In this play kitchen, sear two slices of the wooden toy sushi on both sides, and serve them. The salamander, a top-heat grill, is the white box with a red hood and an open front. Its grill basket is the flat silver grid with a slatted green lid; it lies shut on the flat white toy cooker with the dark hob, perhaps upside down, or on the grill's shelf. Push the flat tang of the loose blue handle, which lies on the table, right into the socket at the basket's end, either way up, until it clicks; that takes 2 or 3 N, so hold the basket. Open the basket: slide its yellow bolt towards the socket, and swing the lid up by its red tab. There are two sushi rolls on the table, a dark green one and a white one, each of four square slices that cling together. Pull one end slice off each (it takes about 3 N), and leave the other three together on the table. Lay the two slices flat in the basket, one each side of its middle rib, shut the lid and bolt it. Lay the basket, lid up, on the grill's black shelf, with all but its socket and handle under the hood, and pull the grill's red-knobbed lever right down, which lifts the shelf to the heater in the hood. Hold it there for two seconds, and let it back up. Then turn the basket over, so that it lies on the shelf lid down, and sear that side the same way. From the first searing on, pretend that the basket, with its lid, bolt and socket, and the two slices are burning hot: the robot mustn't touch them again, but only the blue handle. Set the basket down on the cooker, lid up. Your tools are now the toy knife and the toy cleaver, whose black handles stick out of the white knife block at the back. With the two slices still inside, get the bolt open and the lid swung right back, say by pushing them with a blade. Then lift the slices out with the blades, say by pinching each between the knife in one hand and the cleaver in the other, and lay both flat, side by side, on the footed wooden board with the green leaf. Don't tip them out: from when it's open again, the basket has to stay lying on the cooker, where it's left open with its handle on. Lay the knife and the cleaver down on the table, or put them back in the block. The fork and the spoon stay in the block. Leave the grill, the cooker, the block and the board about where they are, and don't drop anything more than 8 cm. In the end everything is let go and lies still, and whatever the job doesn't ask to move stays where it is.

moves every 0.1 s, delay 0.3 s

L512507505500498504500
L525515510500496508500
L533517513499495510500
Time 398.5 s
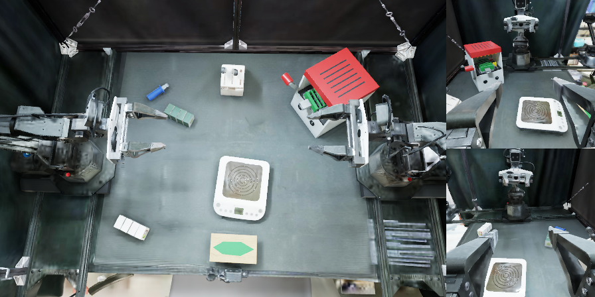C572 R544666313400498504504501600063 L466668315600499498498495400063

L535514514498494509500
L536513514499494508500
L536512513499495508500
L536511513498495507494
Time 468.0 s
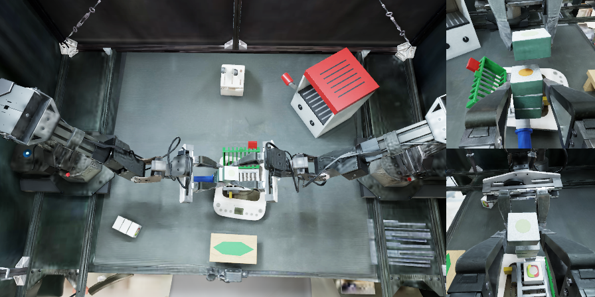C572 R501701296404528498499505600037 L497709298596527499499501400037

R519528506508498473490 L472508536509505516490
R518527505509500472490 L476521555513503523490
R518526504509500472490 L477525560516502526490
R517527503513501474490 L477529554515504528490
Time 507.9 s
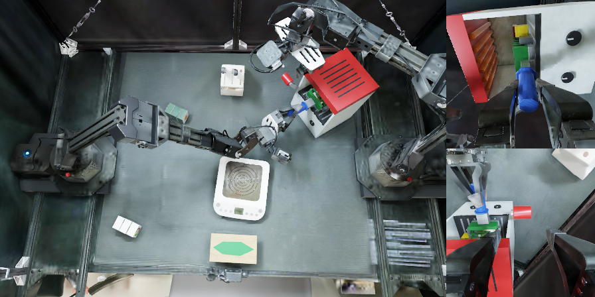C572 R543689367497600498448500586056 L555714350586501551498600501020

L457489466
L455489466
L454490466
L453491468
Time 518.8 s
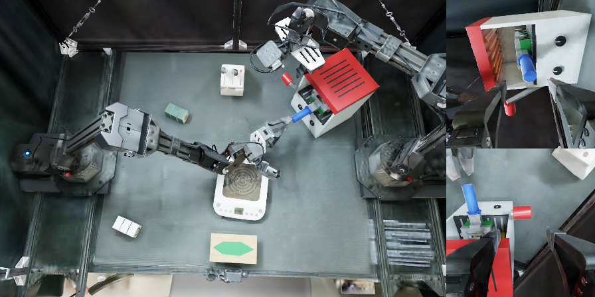C572 R543689367497600498448500586056 L546713338586501551497600502052

hold
R500516500
R500531501
R501539500
R501538499
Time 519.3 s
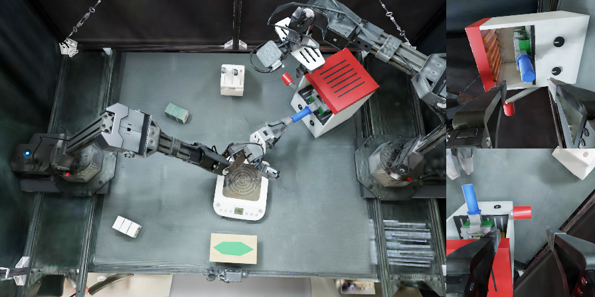C572 R543689367497600498448500586056 L546714338586501551497600502052

R502537498
R502525498499499499468
R502513499499499499468
R502506499500500499481
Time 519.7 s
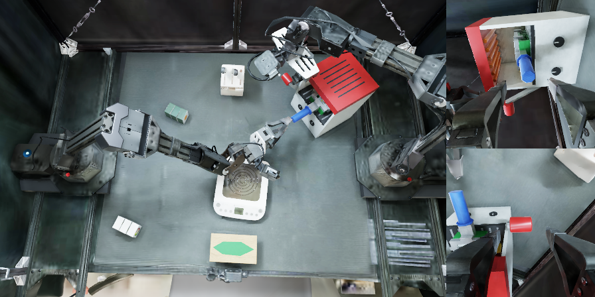C572 R543700368496600499449499586056 L546714338586501551498600502052

R502505500500499499490
R501504500500499499490
R502505500500500499490
R494510495498500502490
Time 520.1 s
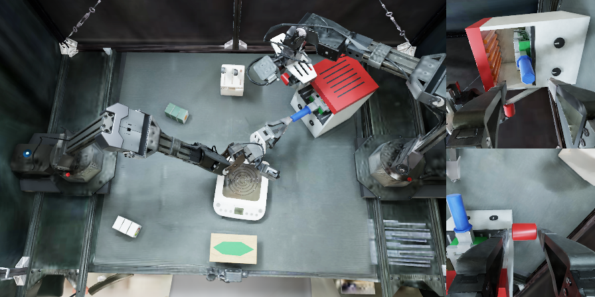C572 R543704367496600498448500586036 L546714338586501551498600502052

R486515490497500504490
R481519488496500506490
R481522487495500506490
R482525487495500506490
R483525488495500506490
R490518492497500503490
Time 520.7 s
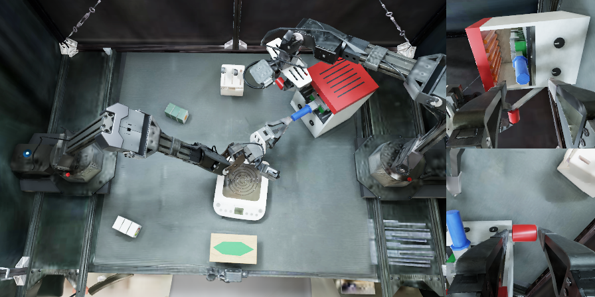C572 R538707364491599495448499586036 L546714338586501551498600502052

R493516494497500502490
R493516494497500503490
R494516494497500503490
R495514495498500503490
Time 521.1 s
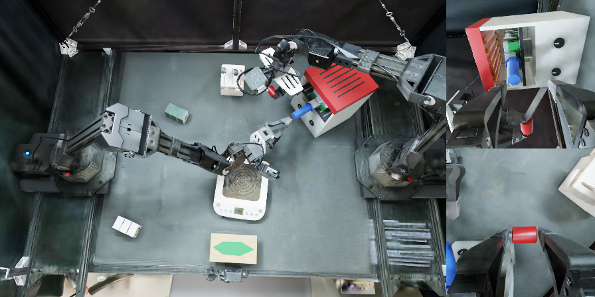C572 R532714361484598491448499585036 L546714338586501551498600502052

R497512496
R498512497498500501490
R498510497
R498509497498500501490
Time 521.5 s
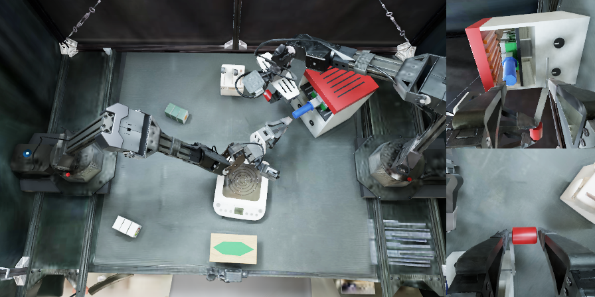C572 R530718360480597489448499586036 L546714338586501551498600501052

R499509497498500502490
R498509498
R499506498
R500507498
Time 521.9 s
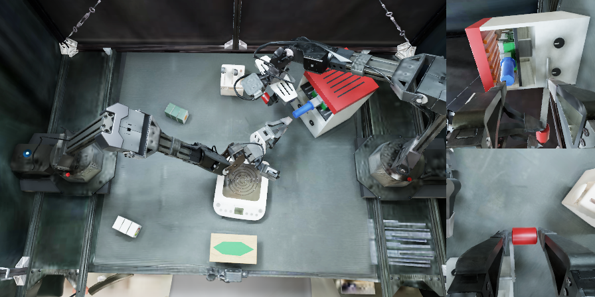C572 R529721359478597487448499585036 L546714338586501551498600501052

R500506498
R500506499
R500506499
R499505499
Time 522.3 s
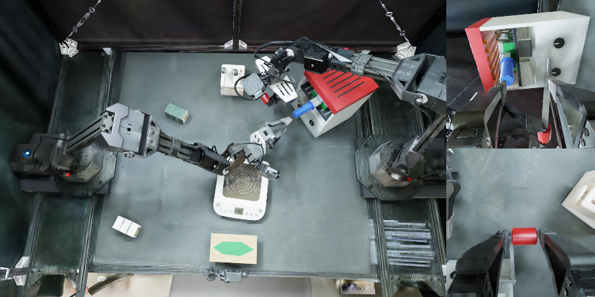C572 R529721359477596487448499585036 L546714338586501551498600501052

R500506499
R500506498
R500506498
R500506498
R501506499
R500506498
R500506499
R499505498
R499505498
R500506499
R500506499
R500506498
R500506498
R500506499
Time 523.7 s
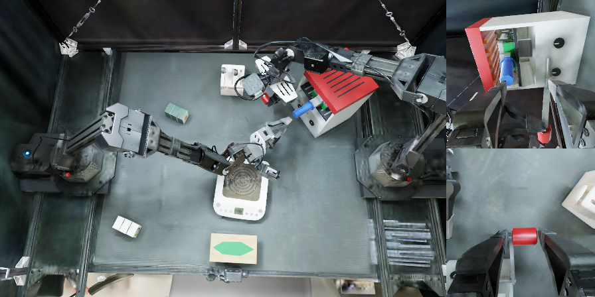C572 R529721359477596487448499585036 L546714338586501551498600501052

R500506498
R500507498
R500506498
R500506499
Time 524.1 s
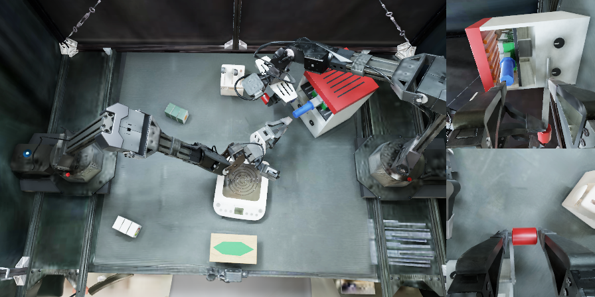C572 R529721359477596487448499585036 L546714338586501551498600501052

R500506499
R500507498
R501506498
R500506498
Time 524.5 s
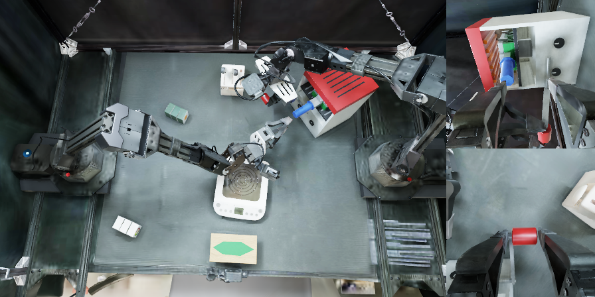C572 R529721359477596487448499585036 L546714338586501551498600501052

R500506499
R501506498
R500506498
R500506498
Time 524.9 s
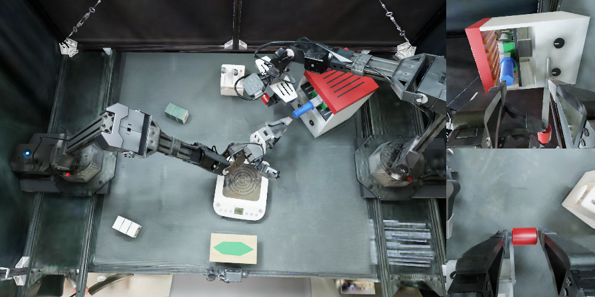C572 R529721359477596487448499585036 L546714338586501551498600501052

R500505499
R500506499
R505495502501500497490
R510485505503500494490
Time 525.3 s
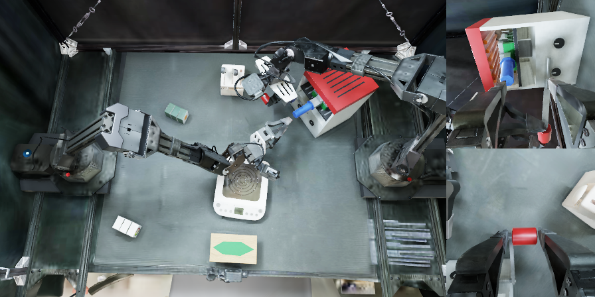C572 R529721359477596487448499585036 L546714338586501551498600502052

R516476509504500492490
R521469512505499491490
R525468515506499491490
R527469517506500491490
R526473517505500492490
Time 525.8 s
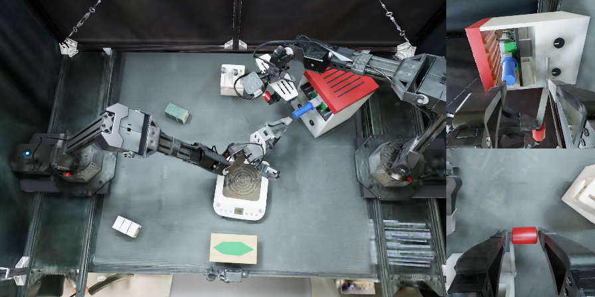C572 R530718360482598489448500586036 L546714338586501551498600502052

R526478516505500493490
R519485512503501495522
R513491509502501497522
R505493504501501499514
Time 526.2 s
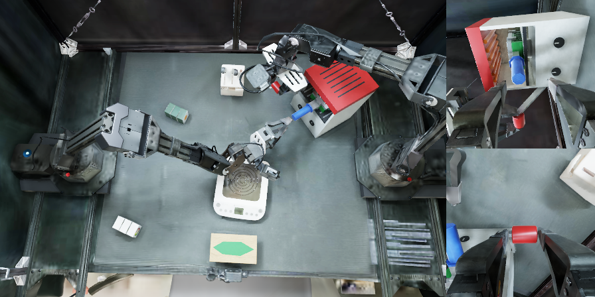C572 R537709363491599494447500585036 L546714338586501551498600502052

R500493500
R499493499
R499493500
R498493501
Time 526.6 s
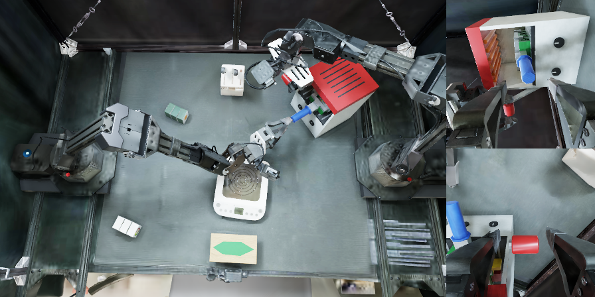C572 R542708366496600496448501585056 L546714338586501551498600502052

R498493500
R499495500
R502481501
R503465502
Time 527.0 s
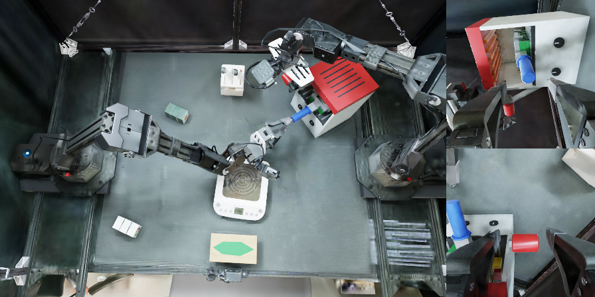C572 R542707366496600497448501585056 L546714338586501551498600502052

R505454503501500499500
R506451504
R505469504
R502486503
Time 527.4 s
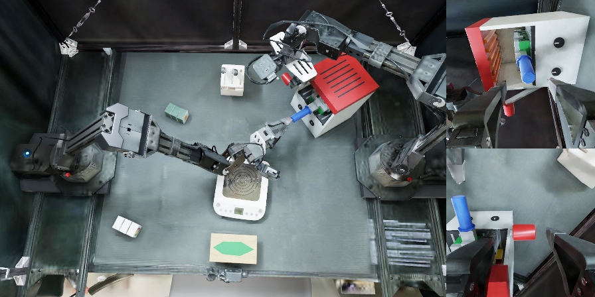C572 R542699366496600497448500585056 L546714338586501551498600502052

R501497501
hold
hold
hold
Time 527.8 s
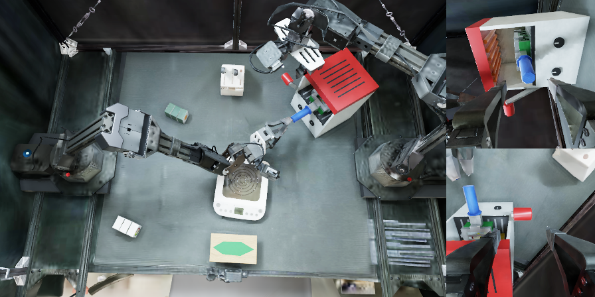C572 R543689367496600498448500585056 L546714338586501551498600502052

L508500507
L516501513
L522502519
L523502525500500500500
L523502526
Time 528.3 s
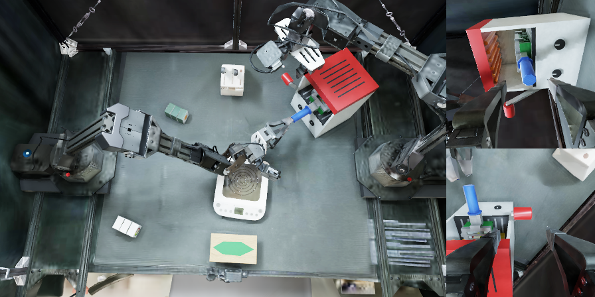C572 R543689367496600498448500585056 L547713337586501551498600501052

L524501524
L516501517500499500460
L507501510500500501460
L502499506500500500461
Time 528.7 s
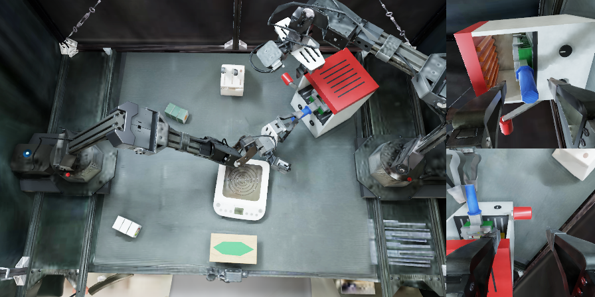C572 R543689367496600498448500585056 L555714343587501550498600501052

L501499505501499500480
L500500505500499500481
L500499505500499500481
L500500505
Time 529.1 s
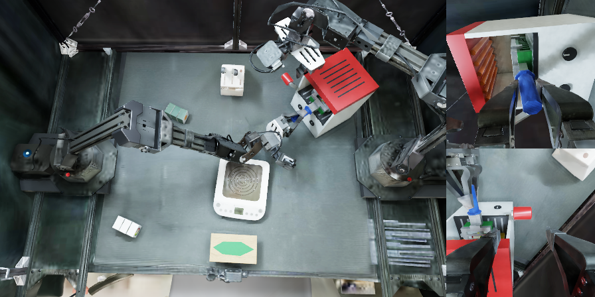C572 R543689367496600498448500585056 L558715346587502550498600501020

L497493503
L493485500
L480486492
L468486483
L460486475
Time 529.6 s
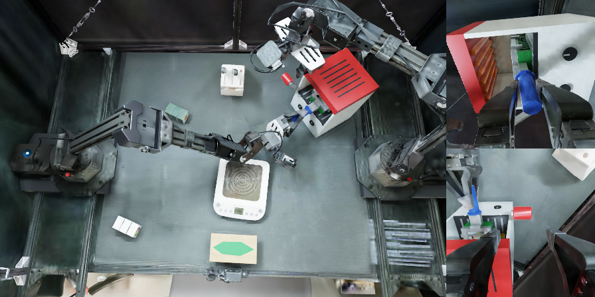C572 R543689367496600498448500585056 L558715346587502550497600501020

L457486466
L455487465
L454487466
L454487468
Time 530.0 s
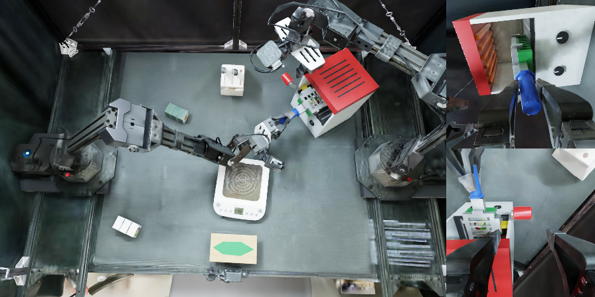C572 R543689367496600498448500585056 L547714343586504552495600501020

L453488469
L469489479
L485490488
L494493495484501489490
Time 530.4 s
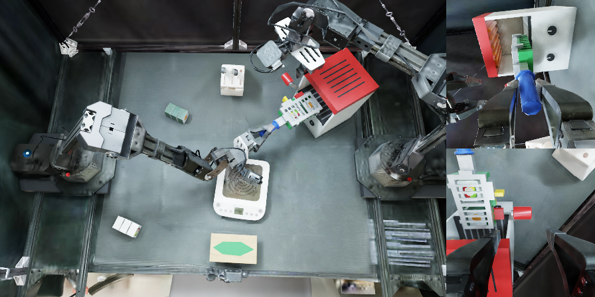C572 R543689367496600498448500585056 L532712333586503551495600501020

L496494499469500480490
L497493498461500475490
L497493498459500475490
L498493497459500475490
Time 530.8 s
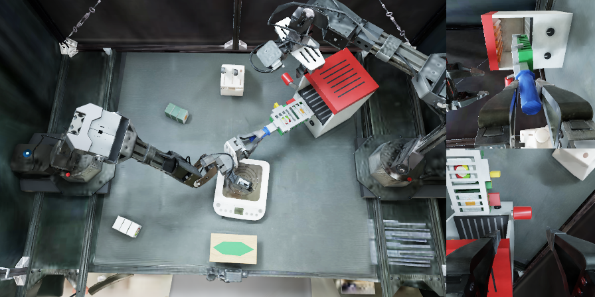C572 R543689367496600498448500585056 L527712329586503551504599489020

L498493498459500475490
L498494498460500475490
L497494498460501475490
L497494499460500475490
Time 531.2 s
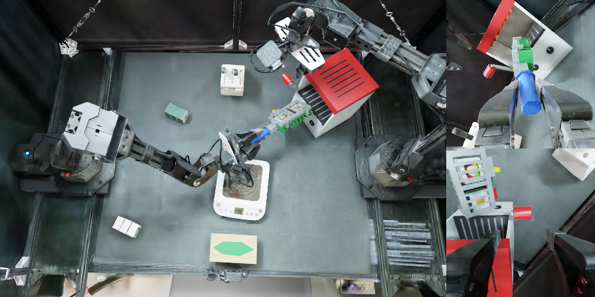C572 R543689367496600498448500585056 L527711329586503551533574441020

L497494499460500475490
L497494499460500475490
L497495499460501475490
L498494500460501475490
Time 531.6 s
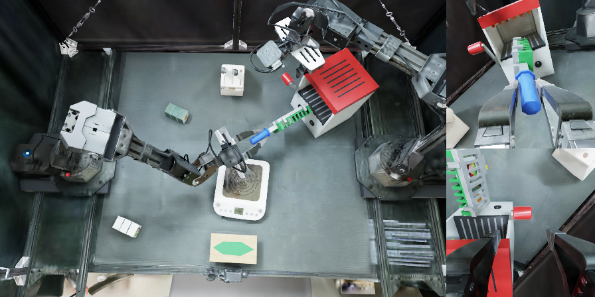C572 R543689367496600498448500585056 L526711328586502550549520415020

L498495500461500476490
L497495500461500476490
L498494499461501475490
L498493500461500475490
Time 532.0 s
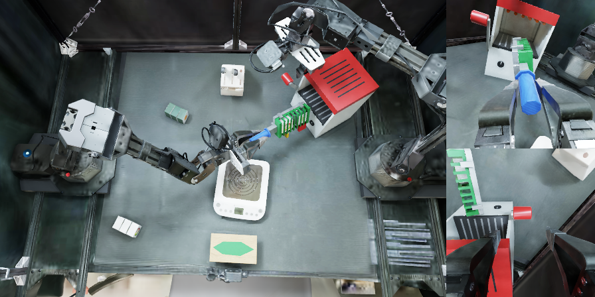C572 R543689367496600498448500585056 L526711328586502550546457422020

L497495499461500476490
L497495500461500476490
L497496500462500476490
L497496500478500485490
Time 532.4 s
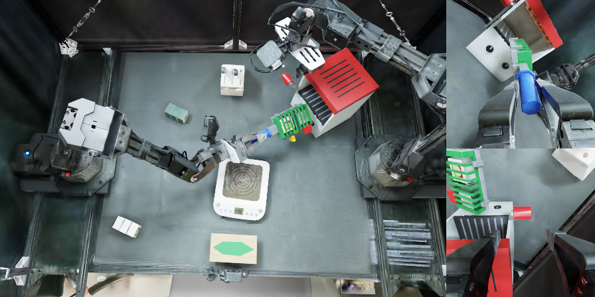C572 R543689367496600498448500585056 L526711329586502550526412460020

L497498500493501494490
L497500499
L497500499
L497501500
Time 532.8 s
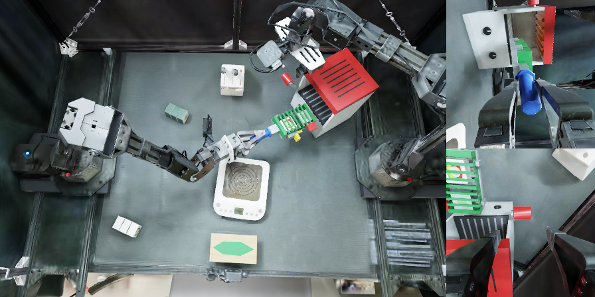C572 R543689367496600498448500585056 L527710329586502550502400500020

L497500500
L497500500
hold
hold
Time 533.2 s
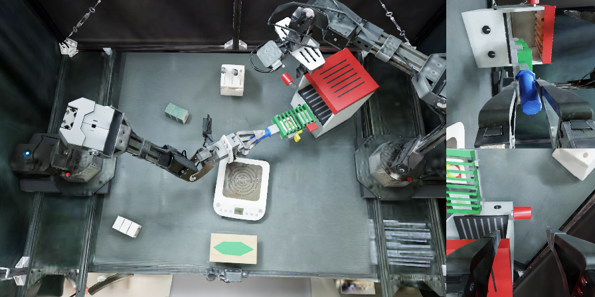C572 R543689367496600498448500585056 L526710328587501550501400500020

hold
hold
hold
hold
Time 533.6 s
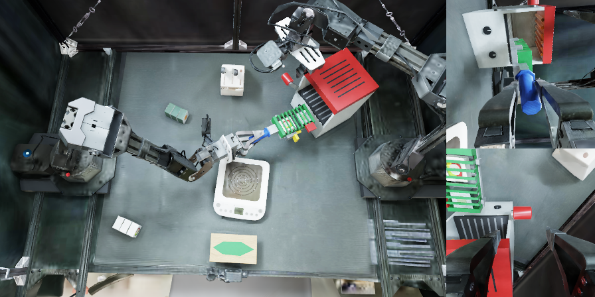C572 R543689367496600498448500585056 L526710328587501550502400499020

hold
L501498500
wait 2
R492502501503513498500 L508499511502496496490
R485504502506526497500 L515499523504492492490
R477507500508531497493 L526503530504493494490
R474508500509531498493 L533505530502495497490
R475507501510531499492 L538506526
R476507502510532500495 L540506522
R476507502511532502494 L541507521
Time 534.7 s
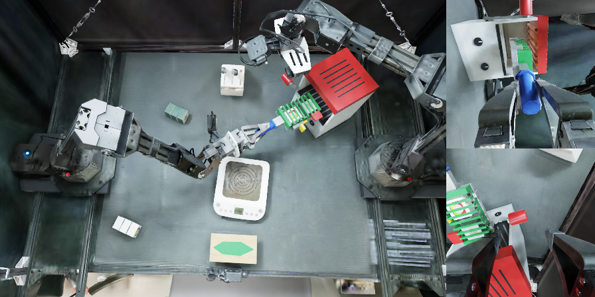C572 R539690368499600505479495598052 L531709335583493555495400495020

R476507502511531503500 L541505521
R475507503512531505494 L538507520
R475507502512531506495 L534507519
R476506503512531507493 L523511512
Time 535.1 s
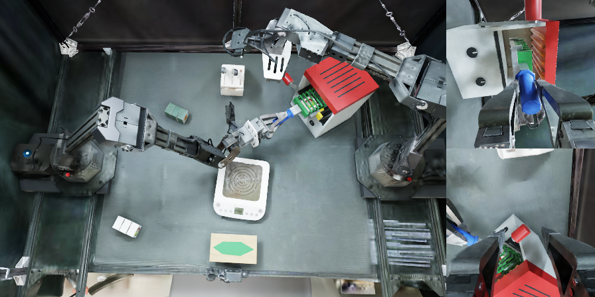C572 R531692368503599517522483596044 L545710343582492556494400494020

R476505502512530508495 L513514506
R476505502512530510494 L507512502
R476505502513529511500 L504507500
R476506502513529512494 L503502500500501500534
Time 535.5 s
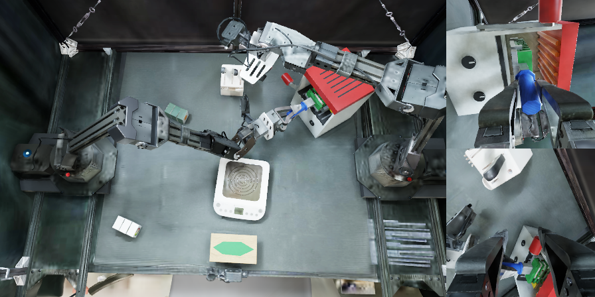C572 R524694369505596528561475575036 L554712349582493556495400494020

R476505502513529512500 L503502500499500500534
R476505502513528513494 L502502501499500499527
R476505503513528515500 L502504501499500500508
R476504503513527516494 L501505501
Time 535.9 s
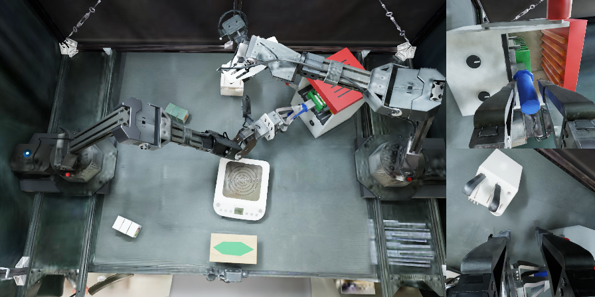C572 R516696369505592539589478540029 L555713349583492556495400494036

R476504502512527517495 L501504501
R484502501509516511500 L499504500509498509500
R491501501505505504500 L498502498518495516500
R496499502 L497500496523494521500
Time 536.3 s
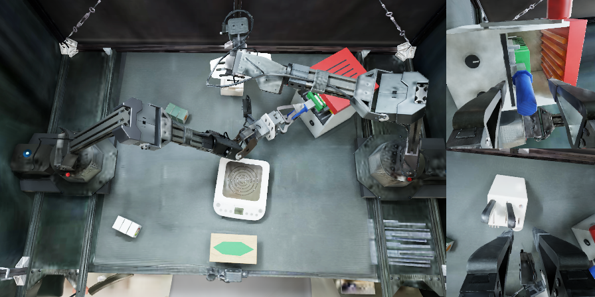C572 R509698370505587550600494501021 L555713349583492556495400494053

R497499502 L497496492524495522500
R498498502 L498494489523496522500
R498498502 L498489489523497522500
L498488489523498522500
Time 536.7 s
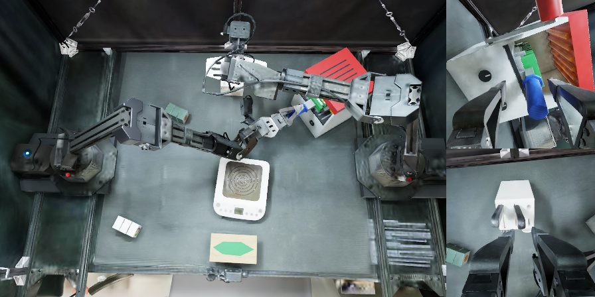C572 R506698370504585553600501491020 L554717351580497560517406472053

L498488491522498522500
L498488490522498522500
L498489489521499523500
L498489488521500523500
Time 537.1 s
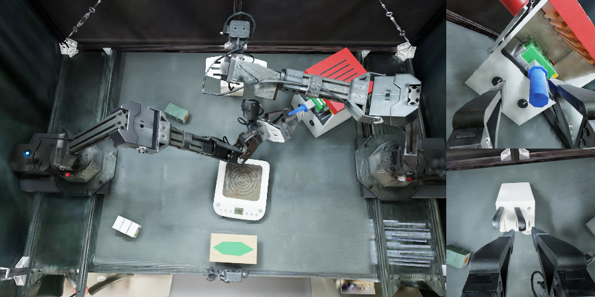C572 R506698371504584554600501491020 L552717349577502563546429447053

L498487489521500523500
L498487490521501523500
L498488490520501524500
L498488490519502524500
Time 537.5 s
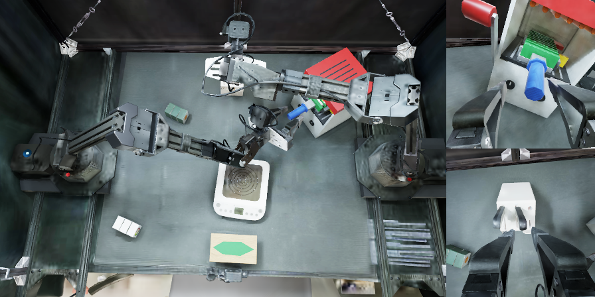C572 R506698371504584554600501492020 L551717348574508566564466432053

L498489489518503524500
L498489489518504524500
L499488489518505524500
L499489488518506524500
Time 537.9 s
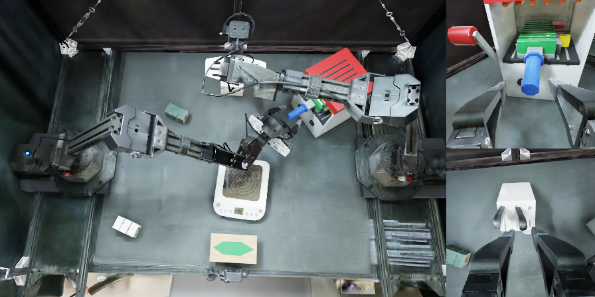C572 R506698371504584554600501492020 L549717347571515569568509427053

L498488488517506524500
L498487489517507524500
L499488489516508524500
L500488491509505514500
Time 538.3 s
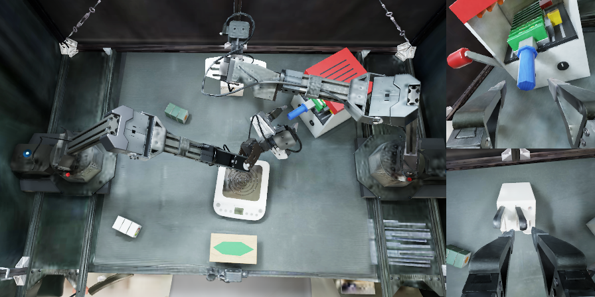C572 R506698371504584554600501492020 L548718346569522569554549432053

L502487491502503504500
L502487493
L503488492499501497500
L503486493499501497500
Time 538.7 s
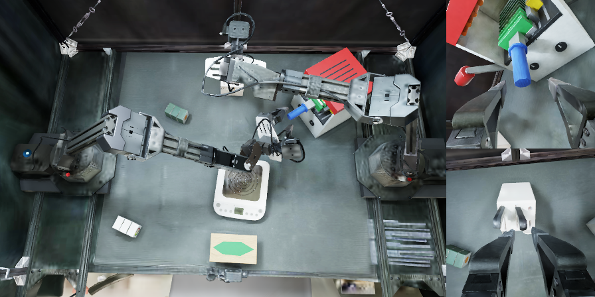C572 R506698371504584554600501492020 L547718345566528569532573440053

L502488492499501497500
L501491495
L501494497
L500498499
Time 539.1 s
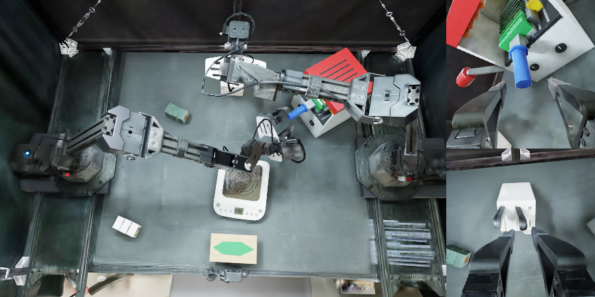C572 R506698371504584554600501492020 L547716344567528569532573440053

hold
hold
hold
hold
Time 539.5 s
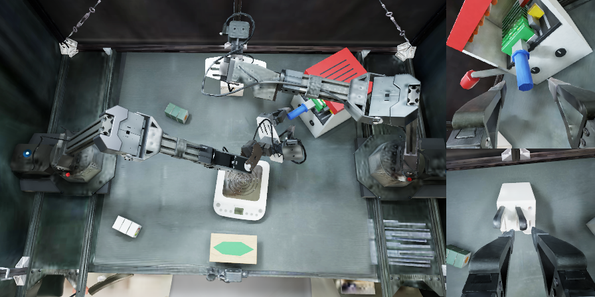C572 R506698371504584554600501492020 L548715343568527569533572439053

hold
L506501504
L511502508501499501500
L513504513
L511511516
L508513517500497502500
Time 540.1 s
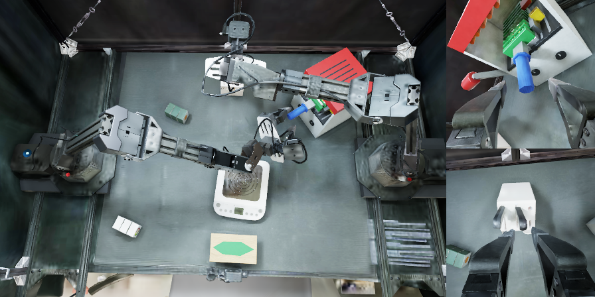C572 R506698371504584554600501492020 L549713343568527568534571438053

L505513514500498502500
L504512511
L505511511
L505512513501498503500
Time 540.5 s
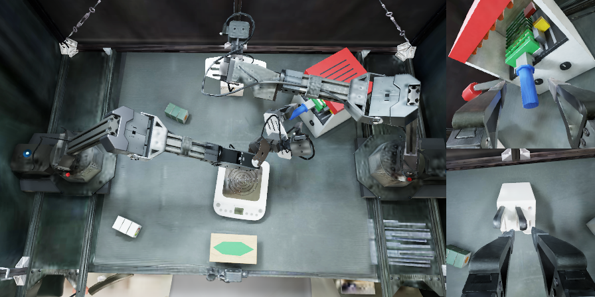C572 R506698371504584554600501492020 L553712345568526569535571439053

L505512513501498503500
L504512513501498502500
L502511510
L501511508
